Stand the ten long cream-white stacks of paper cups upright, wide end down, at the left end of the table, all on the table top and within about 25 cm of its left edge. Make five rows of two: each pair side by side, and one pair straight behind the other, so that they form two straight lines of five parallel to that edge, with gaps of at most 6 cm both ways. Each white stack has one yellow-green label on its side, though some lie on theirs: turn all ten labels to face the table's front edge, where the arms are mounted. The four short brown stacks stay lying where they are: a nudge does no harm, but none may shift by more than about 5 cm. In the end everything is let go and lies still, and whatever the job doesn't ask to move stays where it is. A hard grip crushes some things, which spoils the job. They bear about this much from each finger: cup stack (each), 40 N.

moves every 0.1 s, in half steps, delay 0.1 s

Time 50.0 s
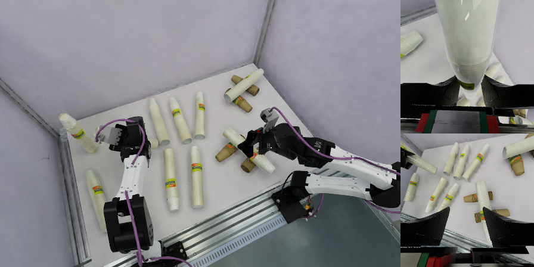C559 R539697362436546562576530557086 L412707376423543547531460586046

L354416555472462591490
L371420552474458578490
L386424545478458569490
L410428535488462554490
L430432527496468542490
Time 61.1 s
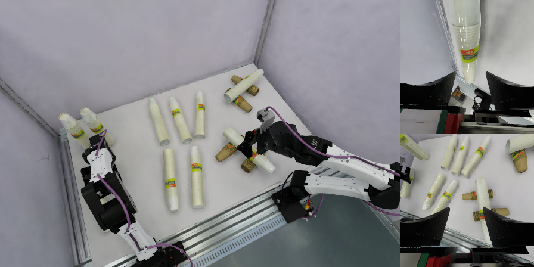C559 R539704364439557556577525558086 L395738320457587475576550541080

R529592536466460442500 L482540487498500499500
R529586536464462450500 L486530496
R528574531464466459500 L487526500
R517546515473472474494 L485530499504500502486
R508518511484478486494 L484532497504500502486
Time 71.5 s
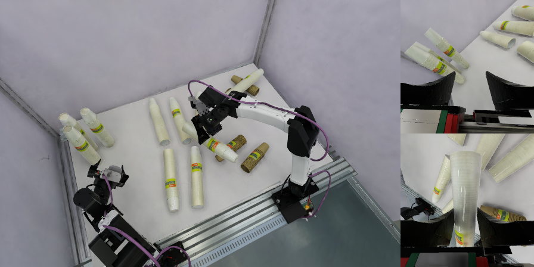C559 R491716371446584493561544565050 L419708346513504599583555487080

R374480449466496511490 L661526479489520566500
R392482451472494509490 L656532479488520567500
R428490460478496505490 L650536478488518572500
R449494467483498503490 L644540480489516574500
R478504472487498498490 L645536484491518575500
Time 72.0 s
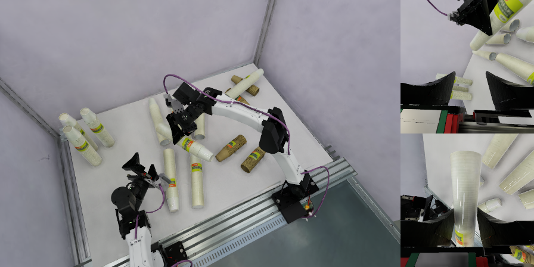C559 R470711368440578483554556563050 L455698345533503594546587482080

R490508475488500497490 L642532490494520574500
R493510477490500498490 L625540497489518566500
R493512477490500498490 L606534506488516558500
R493512477490498498490 L570526511490508544500
R494512480492498498490 L545526508492504531500
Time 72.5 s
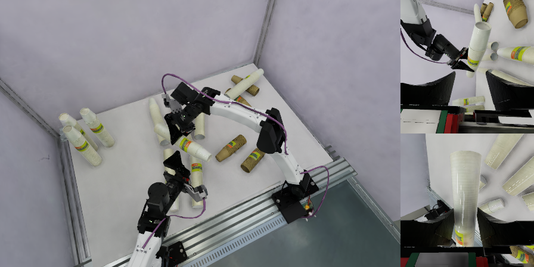C559 R469710367440578482555557561050 L485697344550515585509597478080

R494512480492498498490 L517526501492500521500
R494512480493498497490 L503524499493498514500
R494512480493500497490 L501524498492498512500
R494512480493500497490 L502524496491500509500
R494512480492500498490 L504524497491500509500
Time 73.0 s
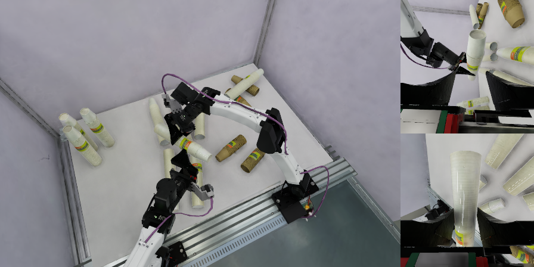C559 R469710367440578482555557561050 L486698344548518586504597478080

R494512480492498498490 L504524497492500507500
R494512480492498498490 L504522497492500507500
R494512480492498498490 L504524497492500507500
R493512481493498497490 L504524497492500507500
R493512481493500497490 L504524497492500507500
R493512481495500497490 L504524497492500507500
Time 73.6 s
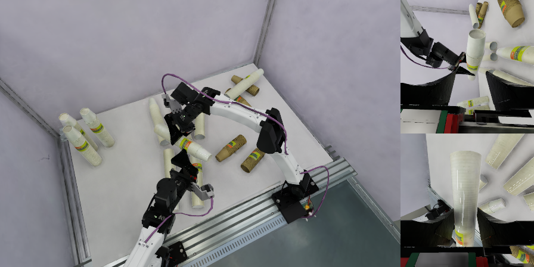C559 R469711367440578481555557561050 L486698345548518586504597477080

R494510484495500497490 L504522497492500507500
R494510484 L504520497492500507500
R495510487 L501514498495500506500
R495510487 L501508498
R495510487 L501508498
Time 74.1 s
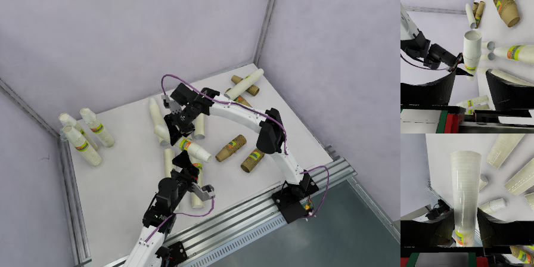C559 R469711366440578481555558561050 L486700344547521585501597475080

R495510487 L501508498
R496510489 L501508498
R497510492 L501506498
R499510497 L501506498
R500506500 L501506498
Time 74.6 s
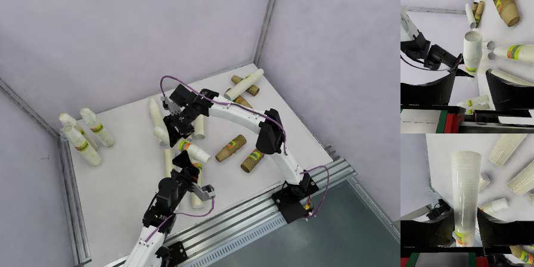C559 R469711364441578479555558560050 L486700344547522585501597475080

L501506498
L501506498
L501506498
L501504498
L501504498
L508498506505504498500
R502502501 L516492512512508494500
L524498533510506494500
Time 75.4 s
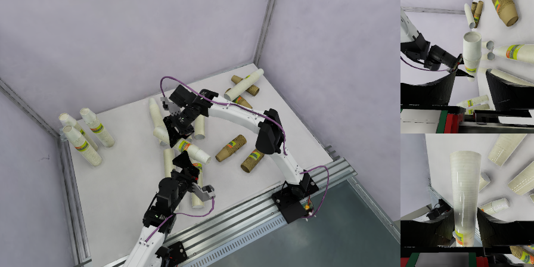C559 R468712364441578479555558560050 L487701345547522585500597474080

R500502500 L527506550510504494500
L535516556504504495500
L542508555504506495500
L538488542509506495500
L528482531509504495500
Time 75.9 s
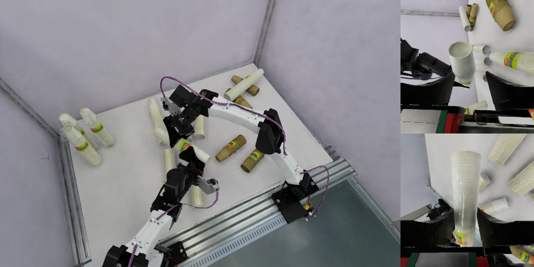C559 R469712364441578479555558560049 L493708354550526583499596471080

L520484523507502494486
L518486524507500494486
L514488518506500496472
L508488511504498495481
L503490504504498495486
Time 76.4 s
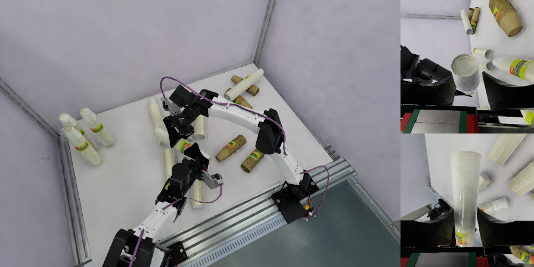C559 R469712364441578479555558560049 L495707358550523583499597474051

hold
hold
hold
L503500499502500496483
L503500499502500496483
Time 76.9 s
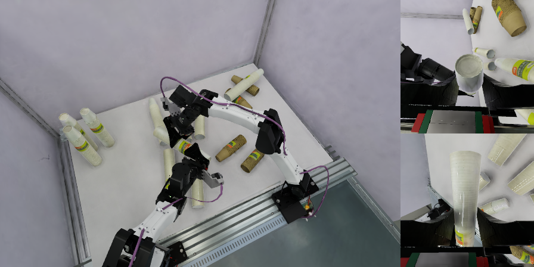C559 R469712364441578479555558560049 L495707358550523584499597474048

L503500499502502496485
L503498499500502496488
L503500499499502497488
L503500499499502497488
R500500500499500502514
R500500500499500502514
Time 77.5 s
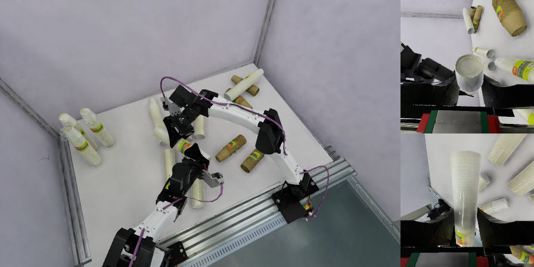C559 R469712364441578479555558560050 L495707358550523584499597474045

R500500500500500500512
L503496499
R504496502 L501496498
R504496502 L501496498
R504496502 L500496500
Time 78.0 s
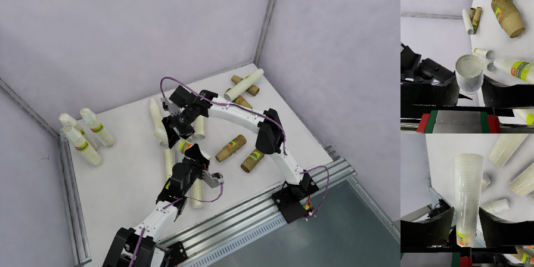C559 R468712364440577478555559559062 L496707358550523583500596473045

R504496502500498500523 L498496499
R504498502500498500523 L498496499
R504496502500500500517 L498496499
R504498502 L498496499
R504498502 L498496499
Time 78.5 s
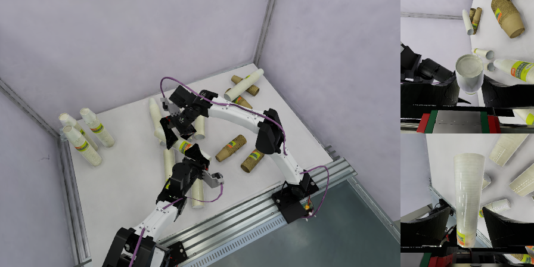C559 R468712364440577478555559559084 L496707358551523583501596473045

R504498502 L498496499
R504498502 L498496499
R515490505502500496500 L483494490501494494490
R526482510500500496500 L468492478499488488490
R542466518500498491500 L455498474494476475490
R557450525499498488500 L445502472489466466490
R566410551517504501500 L416502482487452452490
R576398573534512507500 L392498491487440443490
R601422559542520504500 L361474505496430434490
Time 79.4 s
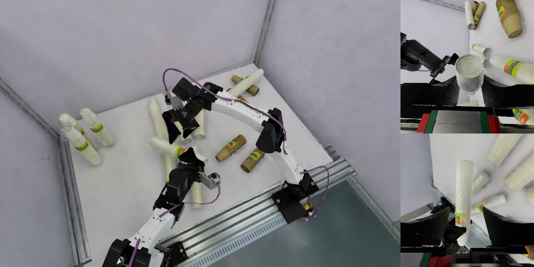C559 R473704369440578481556558559084 L488708354541520589524592468045

R615424537551522504500 L343450519504422431490
R622440513555524506500 L333450530508418431490
R611450513558526512500 L333452536510416432490
R610470515562532514500 L333436540519416432490
R614482516561538516500 L332428542525414434490
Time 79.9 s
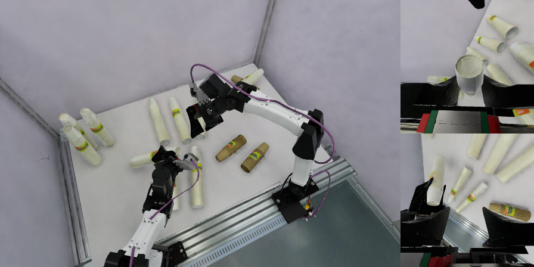C559 R498696368439578508564544563084 L459702360500513599567574490045

R625484512562544518500 L333432534530414437490
R636482511564548524500 L333436530532414438490
R641484505561548526500 L334450523534412438490
R640490500556546527500 L337456518534412441490
R614492503546540524500 L340472511534410443490
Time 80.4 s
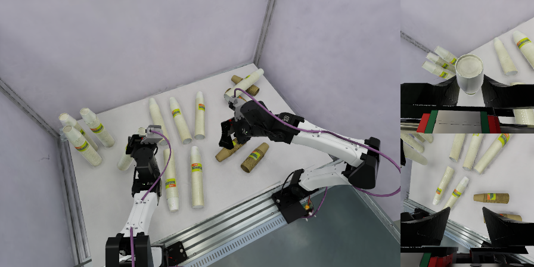C559 R526698362435563543572532562084 L429691368454506588581544539045

R593496504539534521500 L344486503533410445490
R561500511526526515500 L347494501532412451490
R541502513520520509500 L355500498530414455490
R520504518512516503500 L376498496526426464490
R511502519509512500500 L395496497522436473490
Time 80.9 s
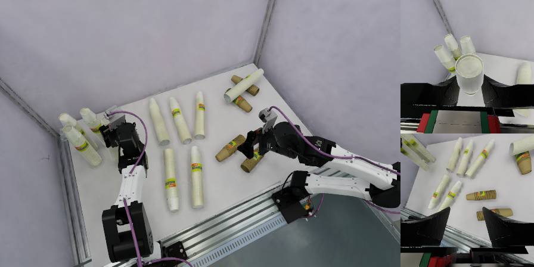C559 R538697359433547557574532559084 L402688374419511558559511580045

R507500519507512499500 L426496494515454483490
R507500519507510499500 L448496493511466490490
R505500518507510499500 L468502487505478494490
R505500518505510498500 L478502485502484496490
R505500518505510498500 L484502483499488497490
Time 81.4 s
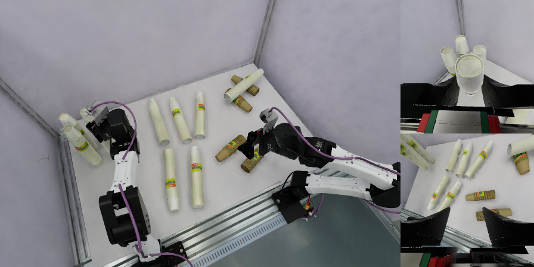C559 R538697360434547558574532559084 L394687375412513545545500589045

R506502516505508498500 L483500485498490499490
R506502516505508498500 L484498486498490499490
R506502516505508498500 L484498486498490499490
R506502516505508498500 L484498486498490499490
R506502516505510498500 L484496486497490501490
